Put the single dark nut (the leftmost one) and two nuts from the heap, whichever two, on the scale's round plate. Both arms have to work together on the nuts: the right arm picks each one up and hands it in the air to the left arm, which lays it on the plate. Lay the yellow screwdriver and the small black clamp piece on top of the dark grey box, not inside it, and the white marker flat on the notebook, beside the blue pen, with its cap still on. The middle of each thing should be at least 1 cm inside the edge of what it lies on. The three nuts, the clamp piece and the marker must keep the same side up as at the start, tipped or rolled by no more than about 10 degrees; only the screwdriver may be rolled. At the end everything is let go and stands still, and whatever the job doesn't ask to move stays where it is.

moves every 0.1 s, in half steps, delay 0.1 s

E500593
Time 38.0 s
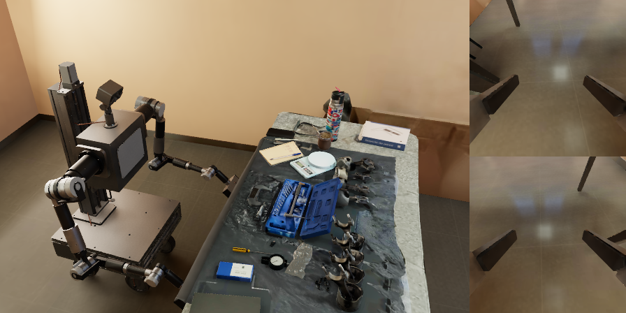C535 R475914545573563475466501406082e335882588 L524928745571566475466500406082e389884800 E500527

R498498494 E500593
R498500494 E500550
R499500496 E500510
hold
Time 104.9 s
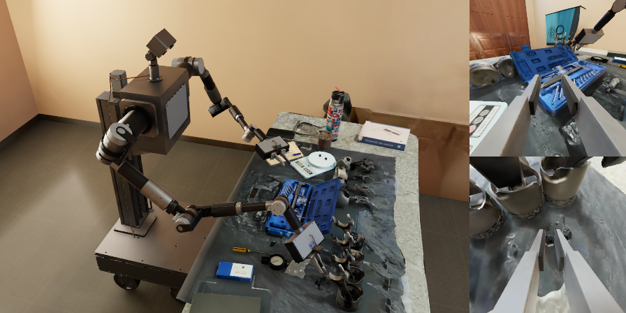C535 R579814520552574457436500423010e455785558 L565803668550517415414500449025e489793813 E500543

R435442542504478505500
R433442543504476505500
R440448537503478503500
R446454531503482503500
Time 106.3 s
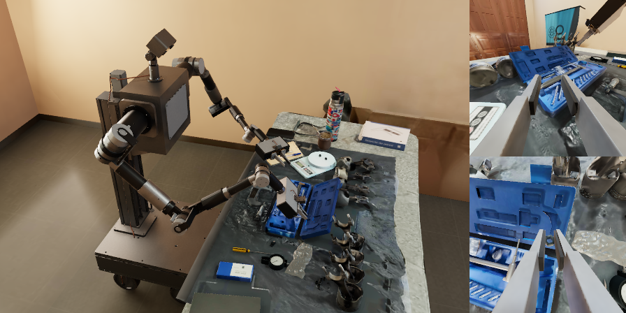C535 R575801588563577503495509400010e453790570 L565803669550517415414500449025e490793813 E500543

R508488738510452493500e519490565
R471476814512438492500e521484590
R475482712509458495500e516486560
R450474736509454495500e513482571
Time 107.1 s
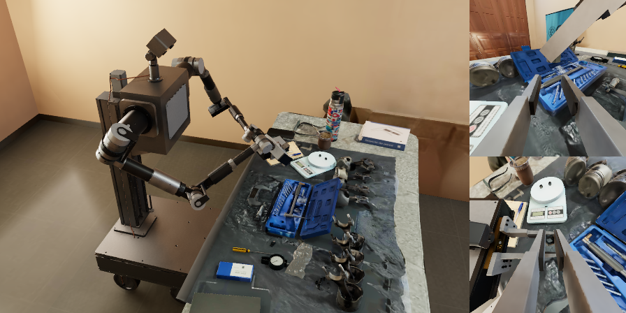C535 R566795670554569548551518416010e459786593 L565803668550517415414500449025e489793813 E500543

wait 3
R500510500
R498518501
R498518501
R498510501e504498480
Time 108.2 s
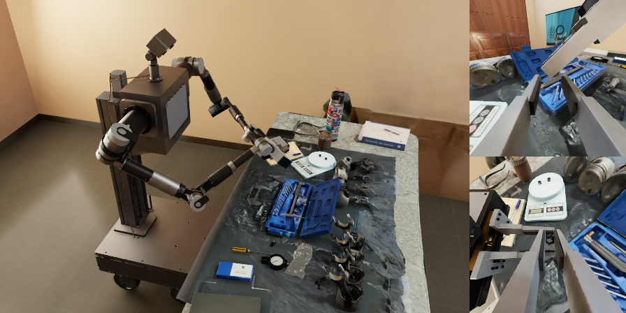C535 R565799670554570547551518416010e458786590 L565803668550517415414500449025e489793813 E500543

R500508500
R498506501
Re504498484
Re504496486
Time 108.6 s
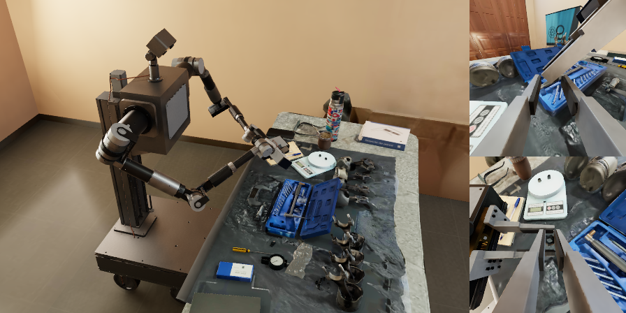C535 R565801670553570547551518416010e458786590 L565803668550517415414500449025e489793813 E500543

hold
hold
hold
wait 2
L500500500500500500483
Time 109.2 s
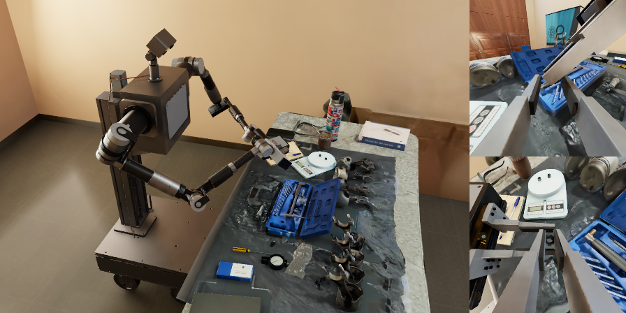C535 R565801670553570547551518416010e459786588 L565803668550517415414500449025e489793813 E500543

L501500502500500500483
L500500500500500500495
hold
hold
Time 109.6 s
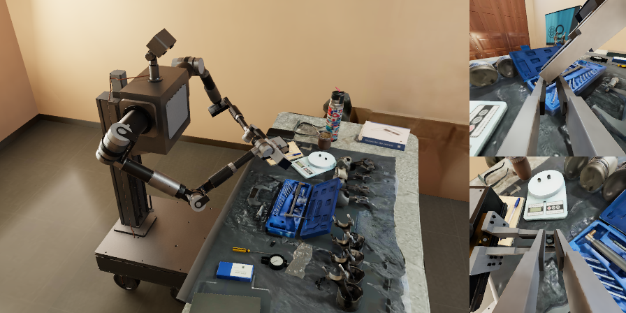C535 R566800670554570547551518416010e459786588 L565803668549518415414500450011e489793813 E500543

hold
L500500500500500500505
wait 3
R500500500500500500512
R500500500500500500512
R500500500500500500505
hold
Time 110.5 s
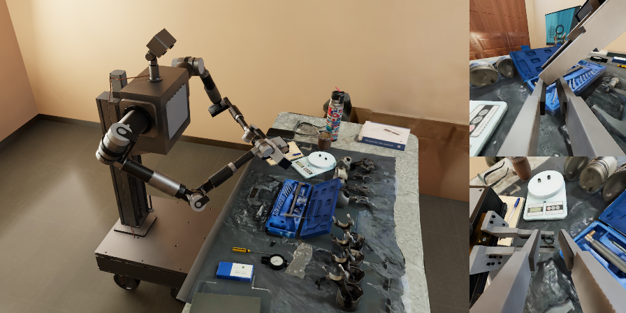C535 R566800670554570547551518416021e459786588 L565803668549518415414499450011e489793813 E500543

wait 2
R501486498
R503474495
R505462494
R505456494
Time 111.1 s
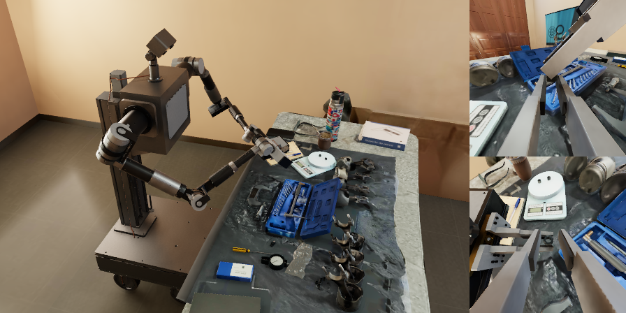C535 R566797669553570547551517416021e460785588 L565803668550518415414499450011e489793813 E500543

R503472497
R504490499
hold
hold
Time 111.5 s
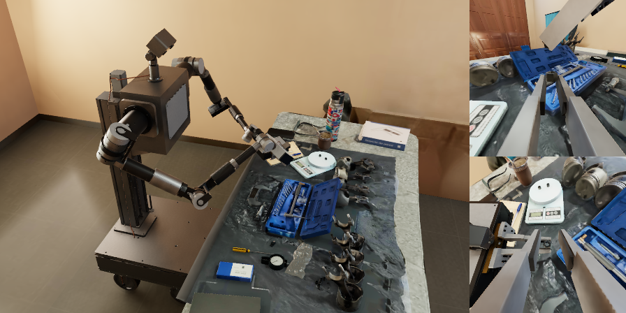C535 R566793668554570547551517416021e462783587 L565803668550518415414499450011e489793813 E500543

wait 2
R500502487e496504495
R499512454494500502500e493508483
R498526409488498503500e488512468
R496536368483496507500e484518453
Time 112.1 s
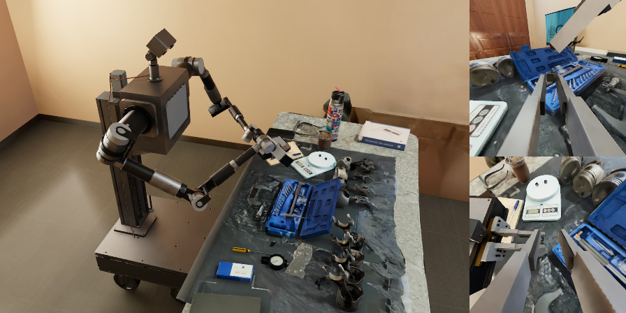C535 R566795659552573545552514416021e460784584 L565803668550518415414499450011e489793813 E500543

R486546333480494510500e479520442
R475546309478492511500e469524432
R459548291478490511500e463524425
R445544285479490513500e458524421
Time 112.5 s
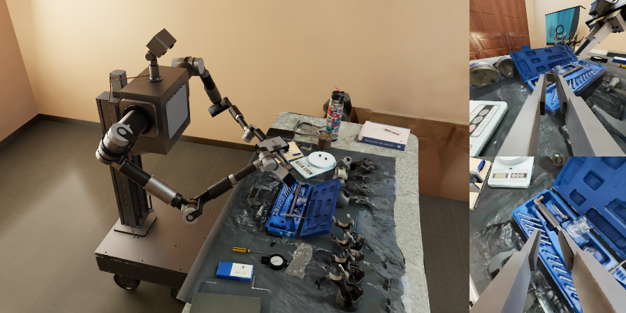C535 R560805621543583536558505419021e455789571 L565803668550518415414499450011e489793813 E500543

R430542285481490514500e456520421
R419532299483488513500e454516424
R412524315485486513500e454512430
R415514340487488512500e458508437
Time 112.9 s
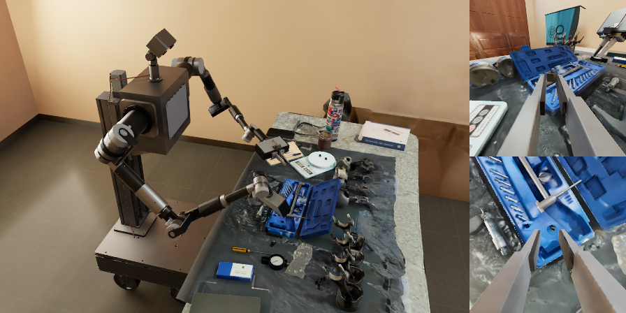C535 R543812579531591528566501425021e446792556 L565803668550518415414499450011e489793813 E500543

R424508370491492511500e464504448
R441504407493492506500e472502462
R465502446497496503500e481502479
R485502479e493500492
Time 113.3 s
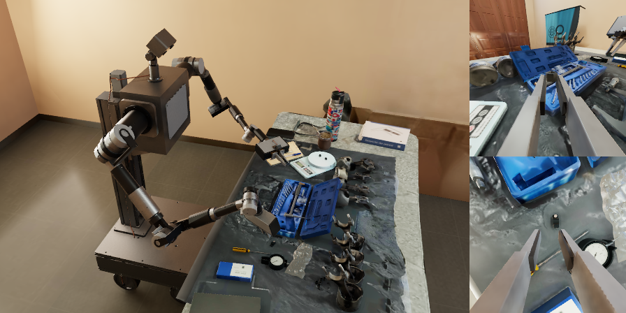C535 R531813559525594525570501429021e440793548 L565803668549518415414499450011e489793813 E500543

R498500494
hold
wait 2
L565518537502484501500e497502497
L700554632507450504500e495506491
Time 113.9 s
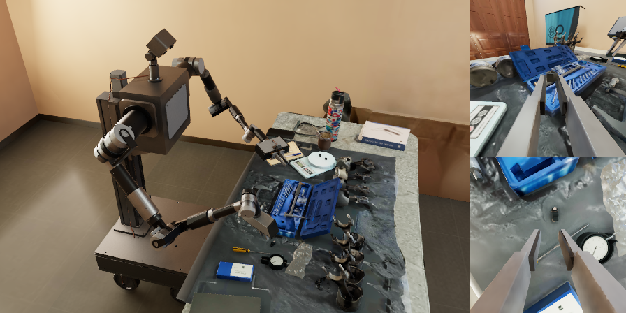C535 R530814558524594525570501429021e439794547 L570804670553518417416499446011e489794812 E500543

L782574722509424508500e495508485
L671540651505452503500e497504490
L589520596502470501500e498502494
L547512553501484502500e499502496
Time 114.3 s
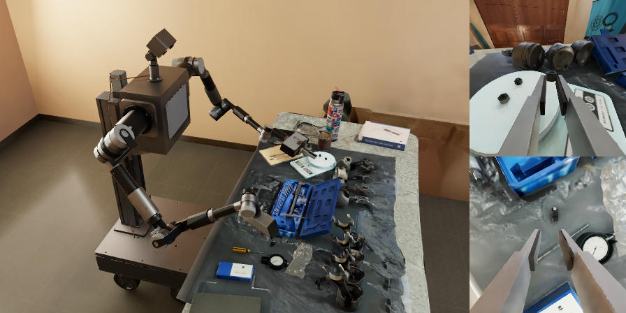C535 R530814558524594525570501429021e439794547 L609815702579524444442500419011e488795811 E500543

L519504521
hold
hold
hold
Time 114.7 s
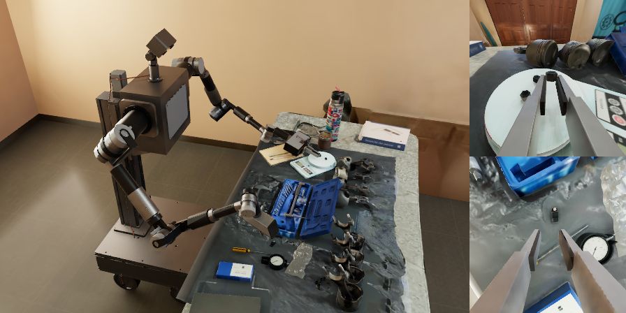C535 R530814558524594525570501429021e440794547 L612816706580524446444500417011e488795810 E500543

hold
L500508500
L499516498
L500516500
L500516500
L502510499
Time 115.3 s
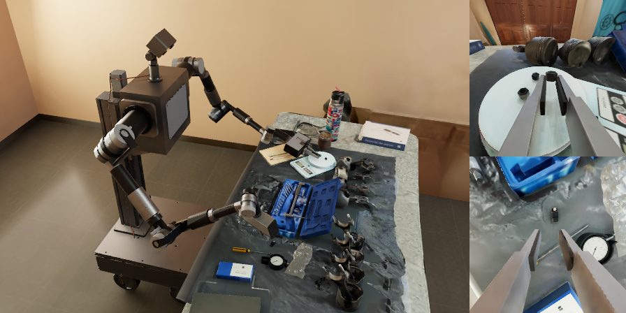C535 R530814558524594525570501429021e440794547 L612818706580524446444500417011e487797809 E500543

L500508500
L500504500498498501514
L500502500498498501514
L500500500500500500505
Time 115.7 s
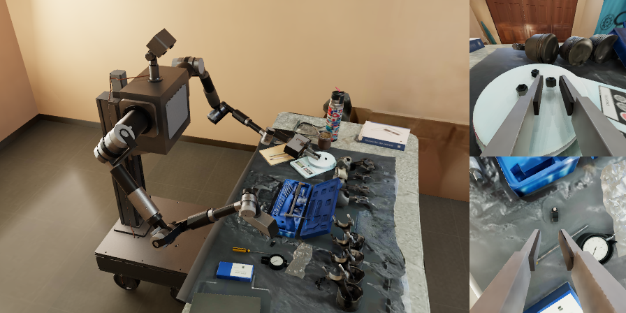C535 R530814558524594525570501429021e440794547 L612819705581524446445499417025e486798807 E500543

hold
hold
hold
L497482503
L491464505
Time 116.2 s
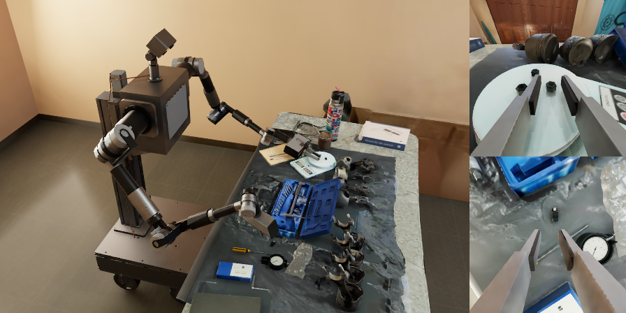C535 R530814558524594525570501429021e440794547 L612819706581524446445499417025e486797808 E500543

L479446513
L468436520
L467440522
L468448520
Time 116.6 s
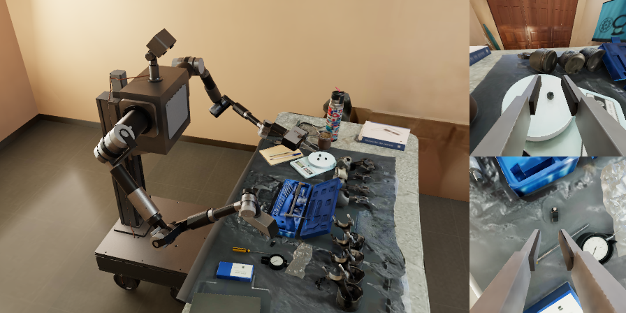C535 R530814558524594525570501429021e440794547 L607806709581524446445499417025e488791818 E500543

L483472511
L495492504
hold
hold
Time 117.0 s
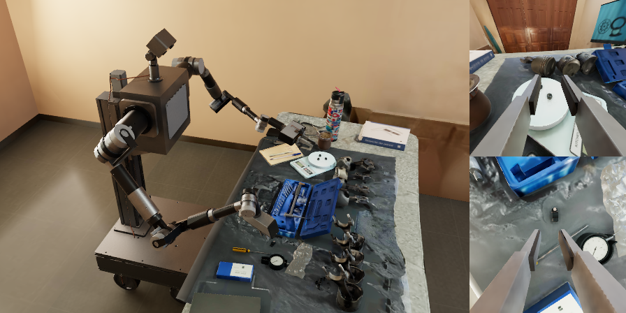C535 R531814558524594525570501429021e440793547 L604802711581523446445500417025e489787822 E500543

hold
R511514503498496501500
R523530508498490501500
R528536508500488500506
R528538508501490502506
R519534509501494502500
